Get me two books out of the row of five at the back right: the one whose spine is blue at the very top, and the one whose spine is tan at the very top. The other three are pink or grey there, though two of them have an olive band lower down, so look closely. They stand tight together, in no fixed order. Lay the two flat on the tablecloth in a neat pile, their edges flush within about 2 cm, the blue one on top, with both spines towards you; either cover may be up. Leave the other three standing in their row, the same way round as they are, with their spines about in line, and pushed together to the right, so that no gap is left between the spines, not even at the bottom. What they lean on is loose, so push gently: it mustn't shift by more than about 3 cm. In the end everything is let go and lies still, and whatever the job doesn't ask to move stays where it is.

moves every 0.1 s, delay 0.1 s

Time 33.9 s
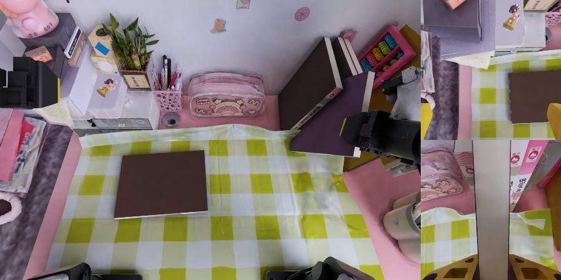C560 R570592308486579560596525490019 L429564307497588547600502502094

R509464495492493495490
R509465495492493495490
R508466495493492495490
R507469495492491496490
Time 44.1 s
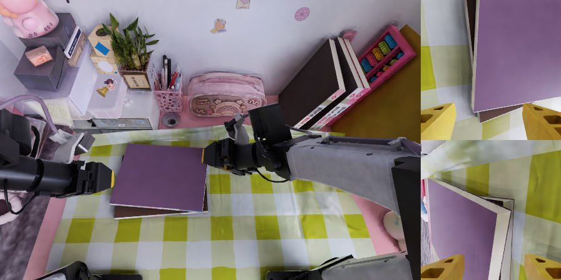C560 R500631308426565516567574507047 L441621291543589517590457501053

R495496509501497502500 L508513497498500496500
R495497509501497502500 L508513497498500496500
R495497509501497502500 L508512496498499496500
R495496508502497502500 L508511497499499497500
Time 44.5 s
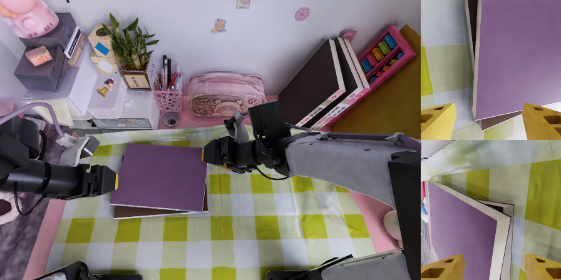C560 R500631309426566516567574506047 L442625291543589517590456501053

R495496507502497502500 L508509497499499497500
R495496507502497502500 L507509497498500497500
R494496508501497502500 L507510497498500496500
R494496508501497502500 L507508497498500496500
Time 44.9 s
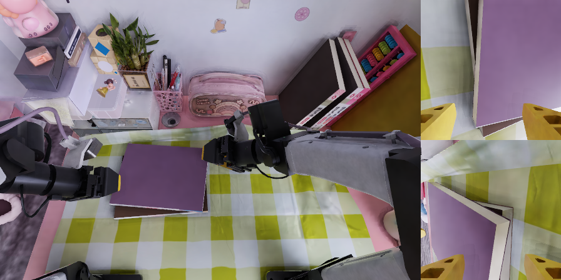C560 R500631310426566516567574507047 L443627291543589517590456501053

R495496507502497502500 L507506496498500497500
R495496506502497502500 L506503497499500497500
R495496505501497502500 L506503497499499497500
R495496505501497502500 L505503497499499497500
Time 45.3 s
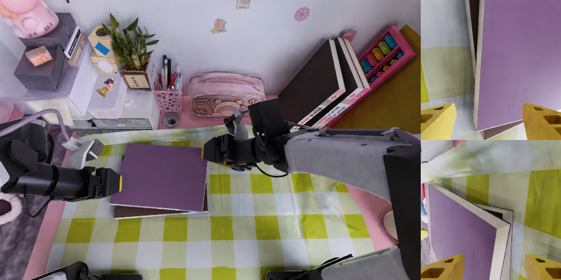C560 R500631311426566515567574507047 L443629291543589516590456501053

R495496505501497502500 L505502497499499497500
R496497504502498502500 L505501498
R498498501 L504500499
L502500500
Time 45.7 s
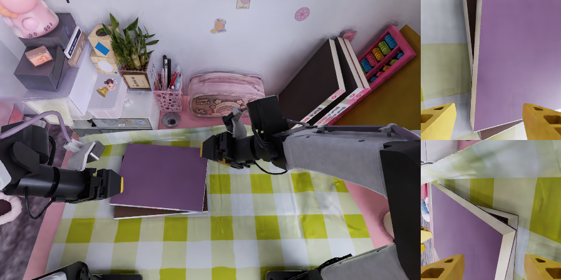C560 R499631312425565515566575509047 L444629290545588516589455502053

hold
hold
hold
hold
